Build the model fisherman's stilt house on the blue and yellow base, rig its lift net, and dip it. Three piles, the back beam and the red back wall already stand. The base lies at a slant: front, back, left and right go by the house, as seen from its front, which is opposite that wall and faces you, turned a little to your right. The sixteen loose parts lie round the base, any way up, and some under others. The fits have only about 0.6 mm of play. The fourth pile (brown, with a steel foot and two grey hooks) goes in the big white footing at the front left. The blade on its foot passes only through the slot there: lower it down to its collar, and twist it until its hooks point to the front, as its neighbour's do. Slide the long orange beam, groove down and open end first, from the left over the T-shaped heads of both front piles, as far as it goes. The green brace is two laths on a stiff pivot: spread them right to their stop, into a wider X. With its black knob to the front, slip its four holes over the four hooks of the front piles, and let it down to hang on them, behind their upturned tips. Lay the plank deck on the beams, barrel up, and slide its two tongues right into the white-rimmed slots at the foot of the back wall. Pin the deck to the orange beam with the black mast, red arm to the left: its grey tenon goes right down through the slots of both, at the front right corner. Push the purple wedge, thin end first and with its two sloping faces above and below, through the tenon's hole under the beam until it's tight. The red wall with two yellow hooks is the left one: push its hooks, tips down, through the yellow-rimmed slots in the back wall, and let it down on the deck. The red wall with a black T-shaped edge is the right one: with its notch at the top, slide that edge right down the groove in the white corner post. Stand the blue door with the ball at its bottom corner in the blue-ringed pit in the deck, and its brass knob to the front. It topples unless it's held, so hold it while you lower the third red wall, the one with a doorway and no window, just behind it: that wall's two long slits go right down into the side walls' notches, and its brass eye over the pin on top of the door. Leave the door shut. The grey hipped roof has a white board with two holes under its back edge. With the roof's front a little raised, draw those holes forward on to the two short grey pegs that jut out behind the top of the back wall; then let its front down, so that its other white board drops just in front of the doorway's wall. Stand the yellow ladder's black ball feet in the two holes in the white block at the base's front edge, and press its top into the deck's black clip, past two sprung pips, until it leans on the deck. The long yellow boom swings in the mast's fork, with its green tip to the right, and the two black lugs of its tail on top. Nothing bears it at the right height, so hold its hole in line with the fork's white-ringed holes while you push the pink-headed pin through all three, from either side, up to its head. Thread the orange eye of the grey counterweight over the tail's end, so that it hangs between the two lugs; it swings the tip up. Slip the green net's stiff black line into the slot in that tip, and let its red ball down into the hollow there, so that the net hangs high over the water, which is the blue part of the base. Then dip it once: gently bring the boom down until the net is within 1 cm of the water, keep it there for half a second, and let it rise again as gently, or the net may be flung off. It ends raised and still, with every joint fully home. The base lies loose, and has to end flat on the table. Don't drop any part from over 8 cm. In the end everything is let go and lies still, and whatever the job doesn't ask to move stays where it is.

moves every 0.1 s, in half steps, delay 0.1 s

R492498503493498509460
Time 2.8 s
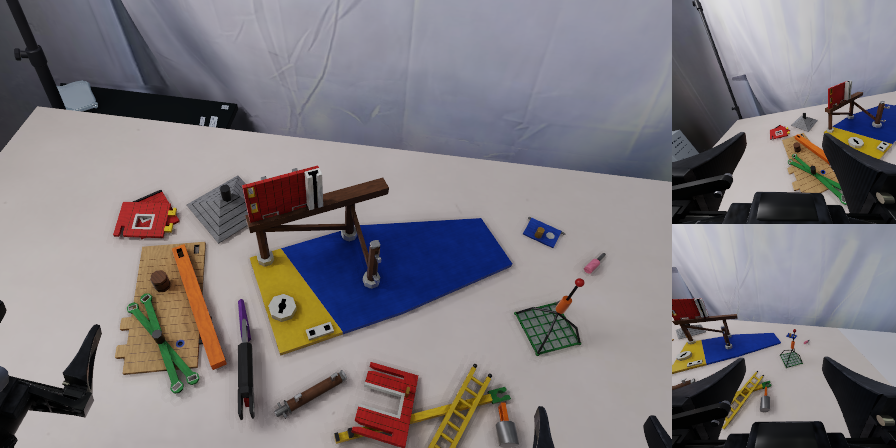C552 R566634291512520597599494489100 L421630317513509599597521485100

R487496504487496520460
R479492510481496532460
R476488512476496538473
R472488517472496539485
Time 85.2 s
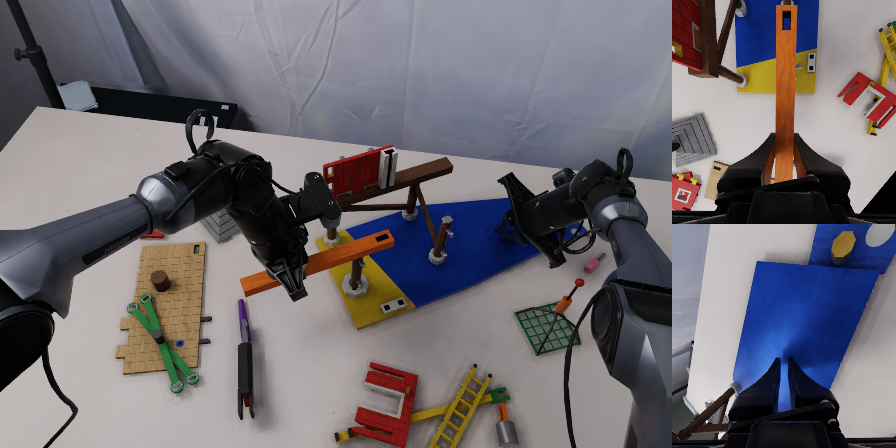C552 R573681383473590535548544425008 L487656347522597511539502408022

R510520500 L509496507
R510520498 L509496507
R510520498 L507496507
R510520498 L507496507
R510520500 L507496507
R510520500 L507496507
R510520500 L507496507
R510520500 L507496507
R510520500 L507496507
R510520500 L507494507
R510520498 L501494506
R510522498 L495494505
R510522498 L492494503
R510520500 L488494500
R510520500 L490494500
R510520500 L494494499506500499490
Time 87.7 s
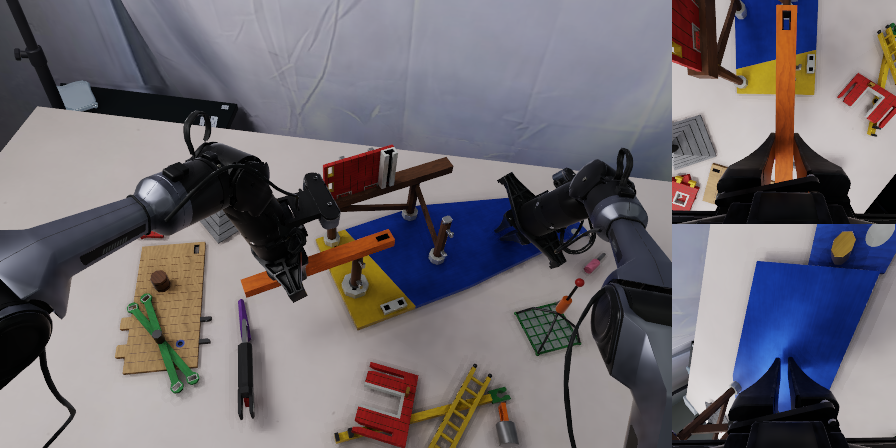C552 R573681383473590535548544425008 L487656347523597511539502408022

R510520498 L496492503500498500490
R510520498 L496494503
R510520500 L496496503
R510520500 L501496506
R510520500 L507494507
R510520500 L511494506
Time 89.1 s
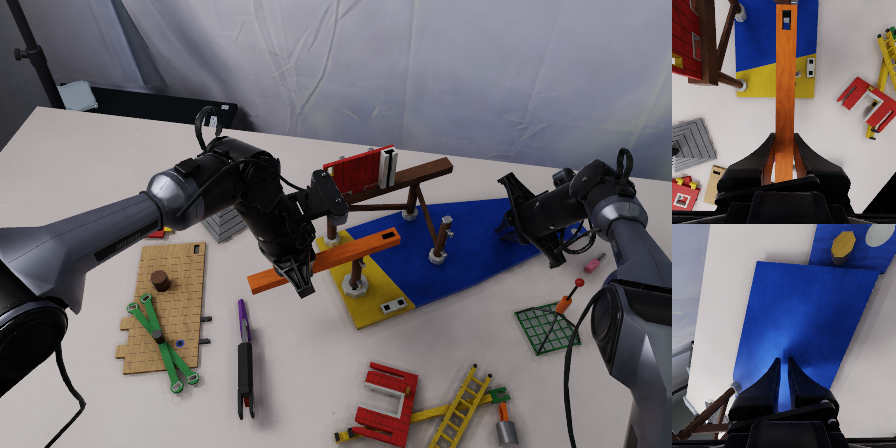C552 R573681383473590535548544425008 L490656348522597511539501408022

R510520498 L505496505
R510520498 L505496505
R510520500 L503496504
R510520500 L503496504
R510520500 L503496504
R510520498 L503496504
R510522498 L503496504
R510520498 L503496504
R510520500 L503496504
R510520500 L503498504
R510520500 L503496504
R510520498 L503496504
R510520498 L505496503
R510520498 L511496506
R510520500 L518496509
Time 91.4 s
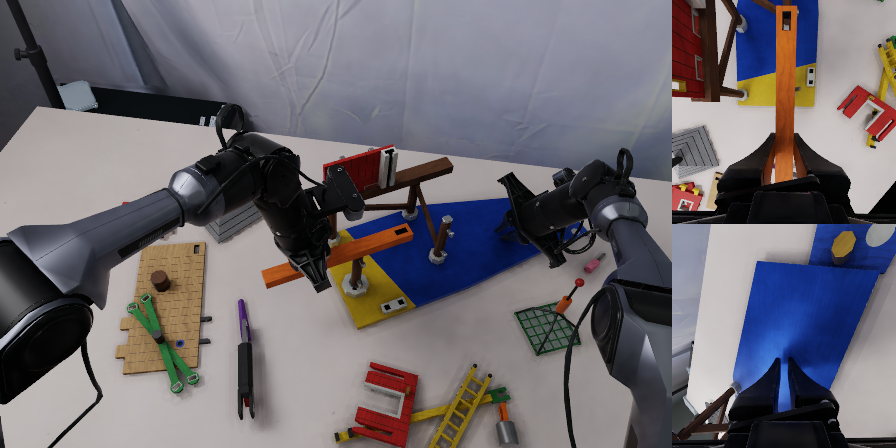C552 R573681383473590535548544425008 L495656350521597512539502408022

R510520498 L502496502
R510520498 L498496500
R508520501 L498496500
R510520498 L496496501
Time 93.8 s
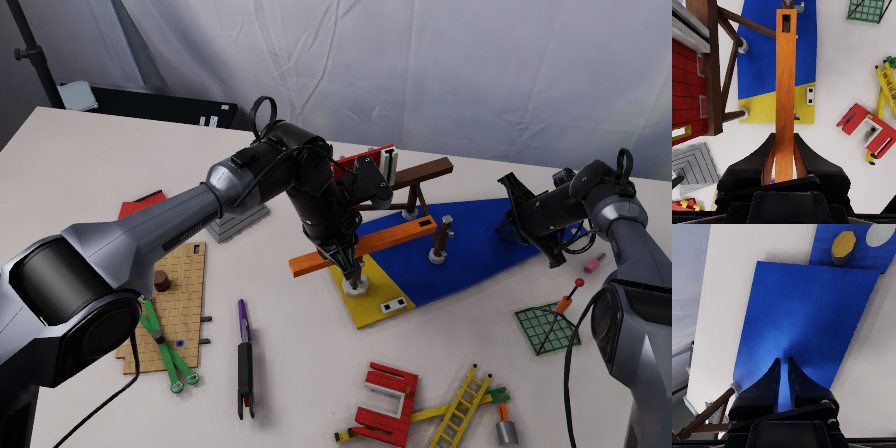C552 R573681383473590535548544425008 L504656355523597511538502408022

R508522497 L517498505
R510522498 L517498505
R510520498 L511498502
R510520498 L506498501
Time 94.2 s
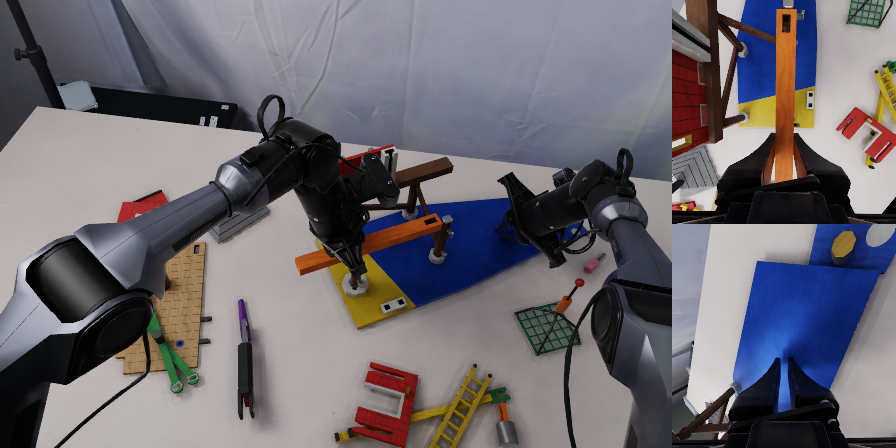C552 R573681383473590535548544425008 L506656356523597511538502408022

R510520498
R510520498
R510520498
R510520498
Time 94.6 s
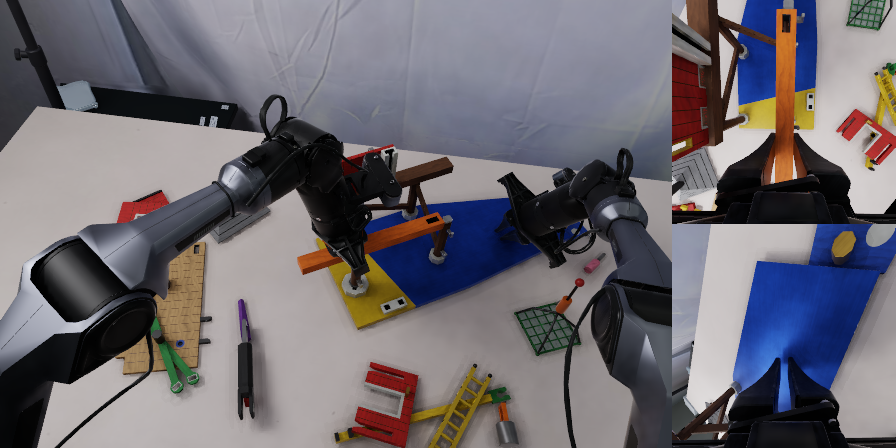C552 R573681383473590535548544425008 L507656356523597512539502408022

R510520498
R508520499
R510520498
R510520498
R510520500
R508518501
R510520498
R510522496
R512494498
R514464498
R522456500501502494500
R529444503503502491500
R545452513508504487500
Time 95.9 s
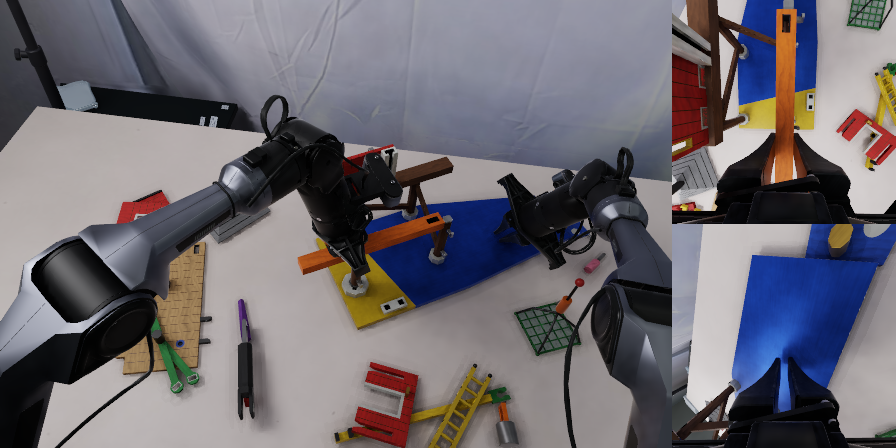C552 R572681382472590533548543423008 L507656356523597512539502408022

R559458523513506484500
R553468528516506485500
R547478527516504489500
R547478525514504489500
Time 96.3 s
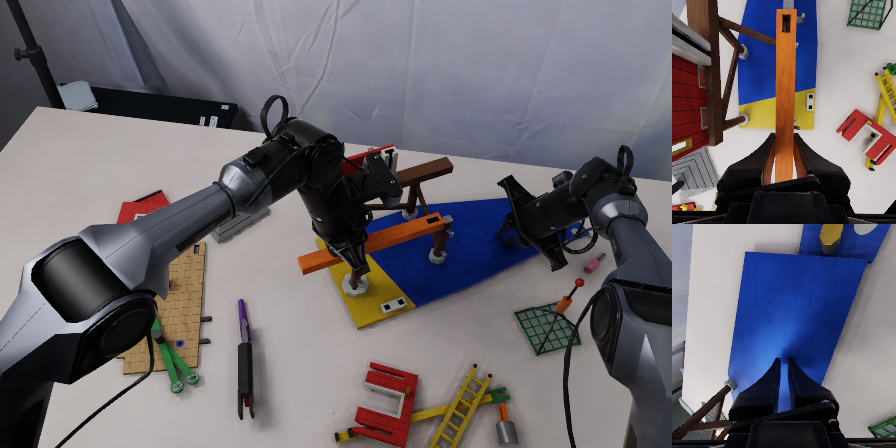C552 R573681380473591530548540422008 L507656356523597512539502408022

R547486525514504489500
R547492525514506489500
R547498525514506489500
R547504525514506489500
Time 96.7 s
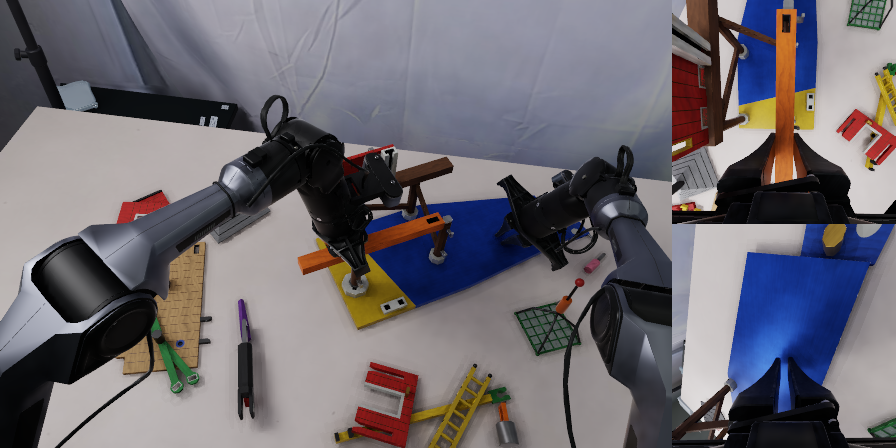C552 R573681381473591531549541423008 L507656356523597512539502408022

R544508521512506490500
R544514519511506490500
R543516515509506490500
R543516513507506491500
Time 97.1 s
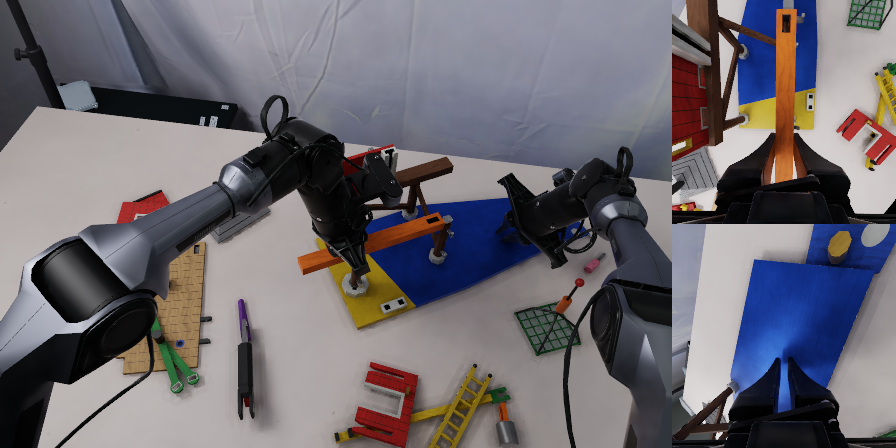C552 R573681382473590534549543424008 L507656356523597512539502408022

R542516511507506491500
R542516509507506491500
R542516509507506491500
R542516509505506491500
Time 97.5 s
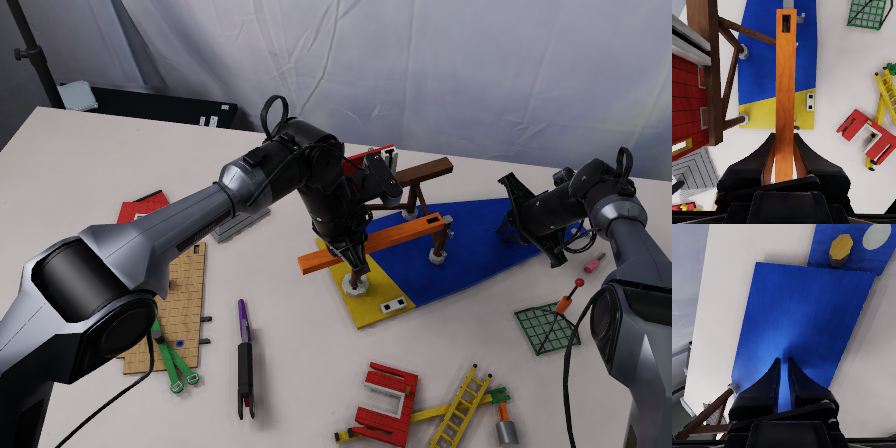C552 R573681383474590535549543424008 L507656356523597512539502408022

R542516507505506491500
R542516507505506491500
R542516507505506491500
R542516507505506491500
R542516507505506491500
R542516507505506491500
R542516507505506491500
R542516507505506491500
R500500500500500500500
hold
R506502499
R511502502
R509508503
R509514503
R508520501
R508522501
R508520501
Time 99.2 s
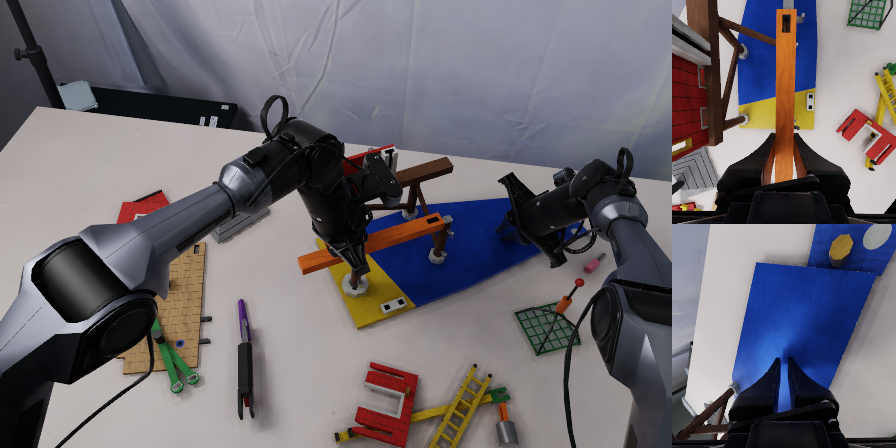C552 R573681383473590535548544424008 L507656356523597512539502408022

R508518501
R508520501
R510520500
R510520500
R510518500
R510518500
R510520500
R510520500
R510520500
R510520500
R510520498
R510520498
R510520500 L502500498502500498490
R508520501 L506500497503500493490
R510520500 L508500501
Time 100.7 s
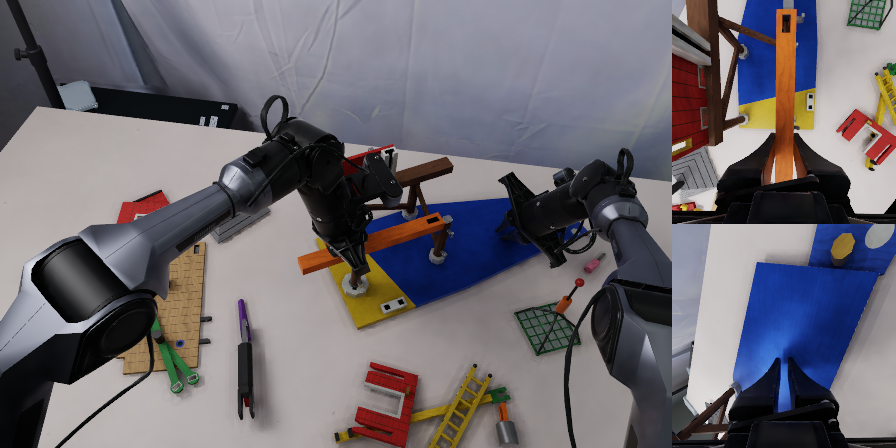C552 R573681383473590535548544425008 L507656356523597512539502408022

R510520500 L511502504
R510518500 L515500506
R510520500 L519500507
R510520500 L519500507
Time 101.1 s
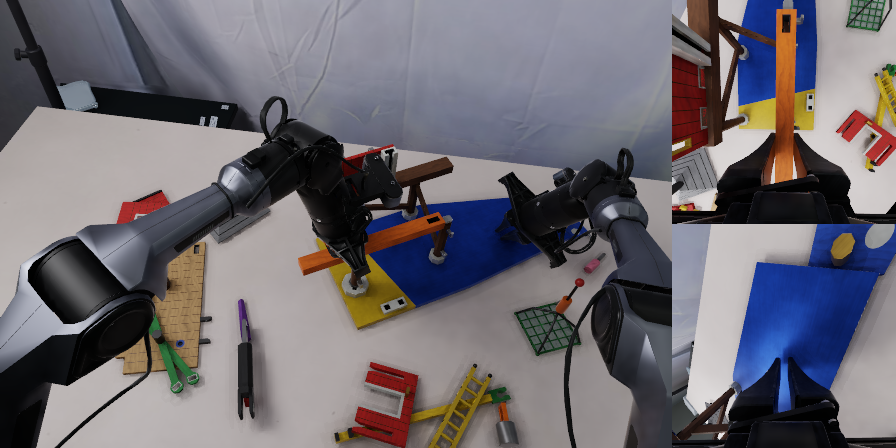C552 R573681383473590535548544425008 L507656356523596512539502408022

R510520500 L515500506
R508520501 L511500506
R510520498 L511500506
R510522498 L513500506
R510522498 L511500506
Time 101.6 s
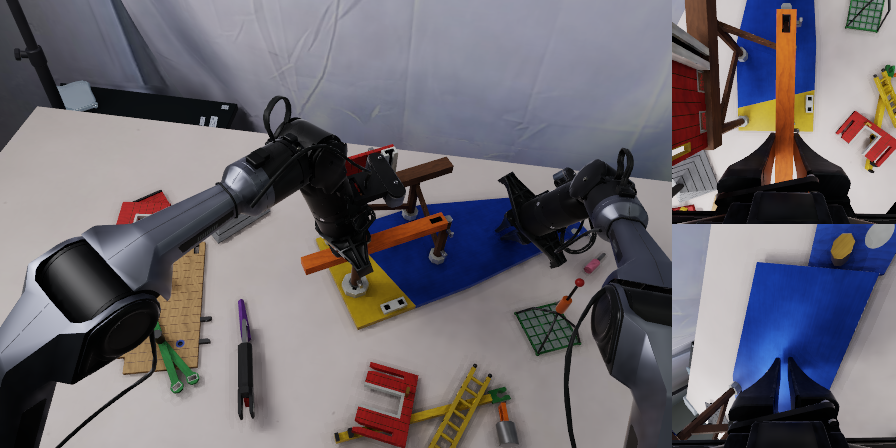C552 R573681383473590535548544425008 L508656356523597512538502408022

R510520500 L511500506
R510520500 L511500506
R510520500 L511500504
R510520500 L511500504
R510520500 L511500504
R510520500 L511500504
R510520500 L509500505
R510520498 L509500505
R510520498 L509500505
R510520498 L509500505
R510520500 L509500505
R510520500 L509500505
R510518500 L503498504
R510520500 L497498505
R510520500 L496498503
R510520500 L496500503
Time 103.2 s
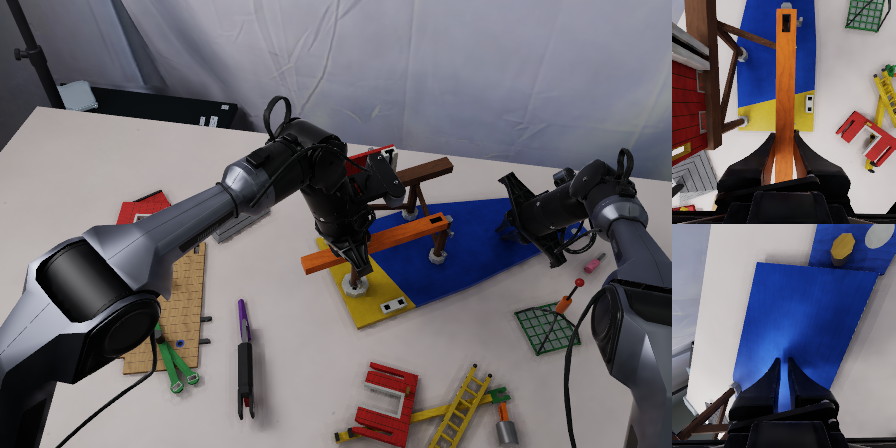C552 R573681383473590535548544425008 L508656356523597512538502408022

R510520500 L494498501
R510520500 L500500502
R510520500 L507500503
R510520498 L507500503
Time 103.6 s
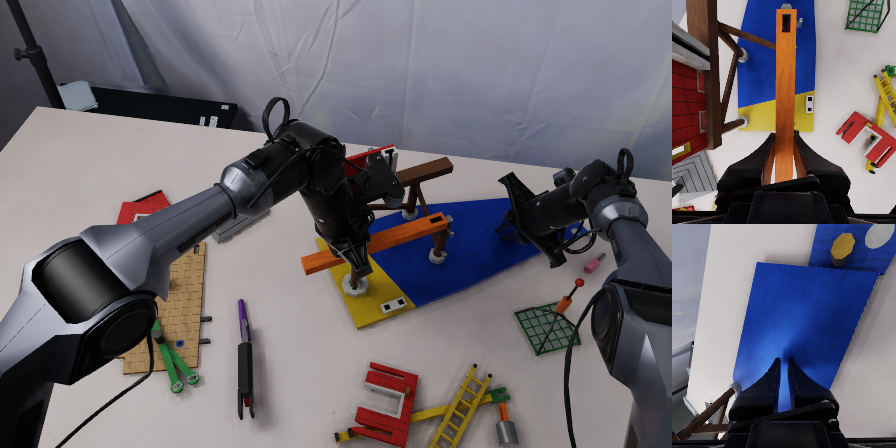C552 R573681383473590535548544425008 L508656356524596512538502408022

R510520498 L507500503
R510522498 L507500503
R510520500 L507500503
R510518500 L507500503
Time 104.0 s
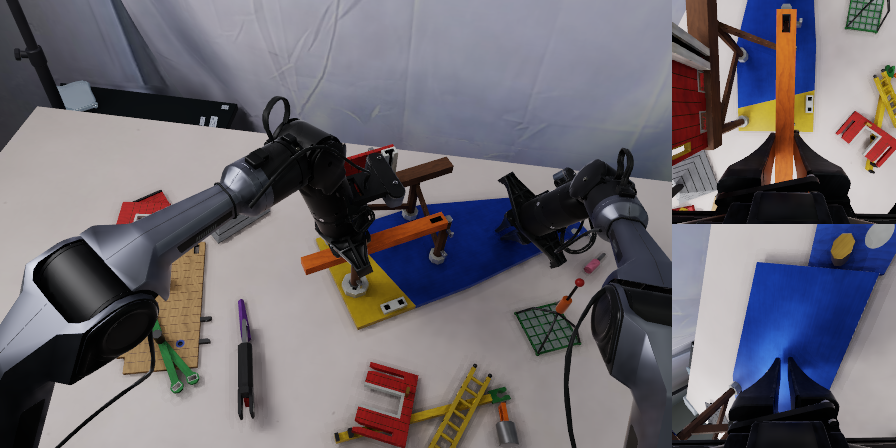C552 R573681383473590535548544425008 L508656356524596512538502408022

R510518500 L507500503
R510520500 L507500503
R510520500 L507500503
R510520500 L507500503
R510520500 L507500503
R510520500 L507500503
R508520499 L507500503
R510520498 L507500503
R510520498 L507500503
R510520500 L507500503
R510520500 L501500504
R510520500 L496498503
R510520500 L492500501502498498490
R510518500 L490500500
R510520500 L490500500
R510520500 L488500498
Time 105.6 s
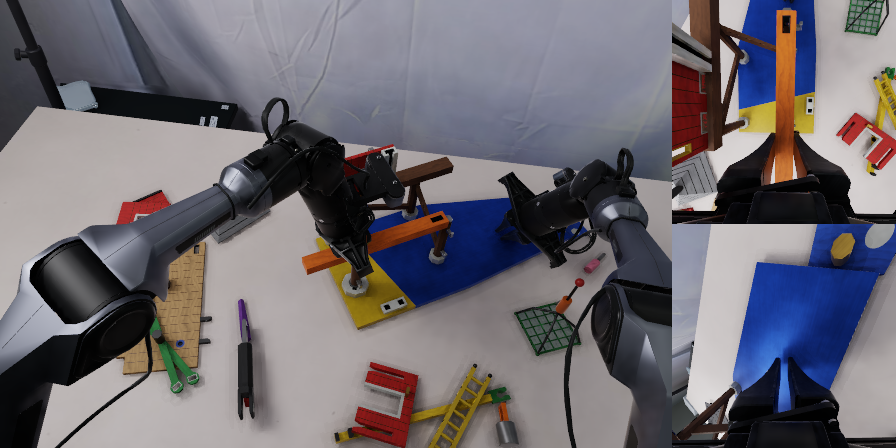C552 R573681383473590535548544425008 L508656356525596513538503408022

R510520500 L488500498
R510520500 L488500498
R510520498 L488500498
R510522498 L488500498
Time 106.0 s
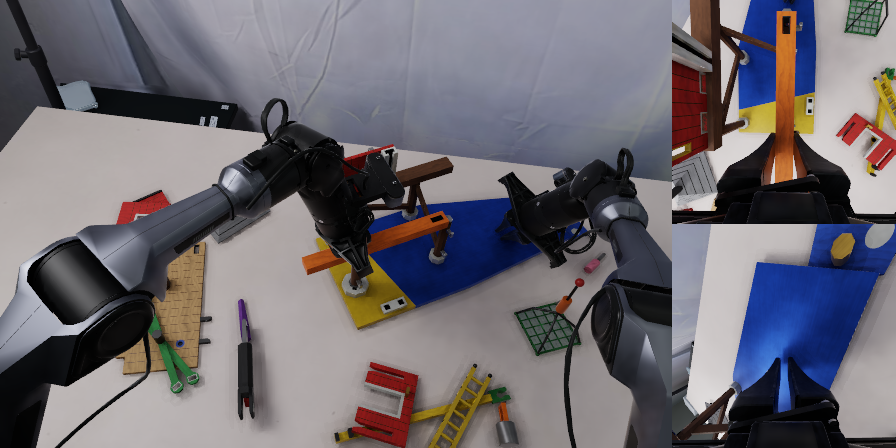C552 R573681383473590535548544425008 L508656356526596514539503408022

R510520498 L489500496
R510518500 L491500495
R510520500 L491500495
R510520500 L491500495
